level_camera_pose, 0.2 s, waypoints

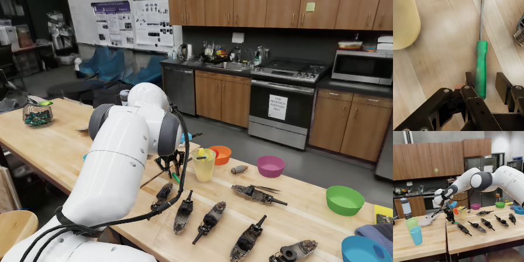R -127 659 945, 17 93 -32, -87 -1 -50, 34. Camera 676, -2 43 90, 100 4 0
R468665486517593468413499450034

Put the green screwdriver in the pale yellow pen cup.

R468666487517594470413500450034
